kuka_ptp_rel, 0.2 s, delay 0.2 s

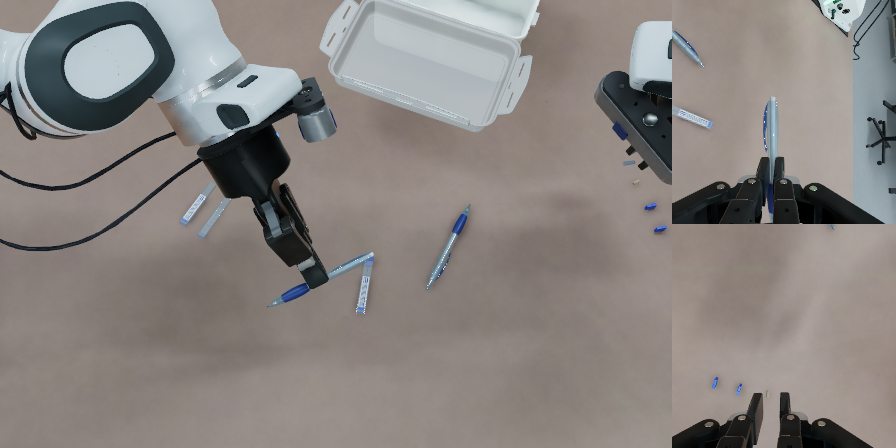R joints 29 -3 -8 -152 -7 155 -95, 426 -378 111, 14 -2 -99, 85 52 11, 18. L joints 18 50 -70 -124 -2 139 30, 254 13 148, -58 -46 -68, -73 -9 68, 8. Camera 0 -3 799, 43 -1 -90, 0 -100 1

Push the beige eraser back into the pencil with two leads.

R: PTP_REL {A1 -1.34, A2 2.41, A3 0.24, A4 1.30, A5 1.37, A6 -0.15, A7 -3.11}
R: GRIP(17.4)
L: PTP_REL {A1 -0.37, A2 -0.33, A3 0.20, A4 0.34, A5 -0.08, A6 -0.40, A7 -0.51}
L: GRIP(5.1)
